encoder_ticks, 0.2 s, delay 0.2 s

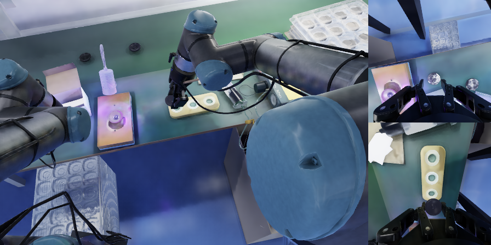R joints 114 -59 91 -125 -72 -86, 515 159 67, -10 29 -95, -94 -34 0, 49. L joints 97 -91 138 -143 -90 -2, 373 478 58, 12 1 -99, -14 99 0, 56. Camera 40 29 751, 49 10 -86, 13 -99 -4
3347,1382,3087,631,1226,1073,49,3148,1008,3614,422,1022,2030,56

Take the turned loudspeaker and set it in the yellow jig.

3346,1389,3085,632,1219,1065,10,3151,1016,3614,413,1022,2033,56
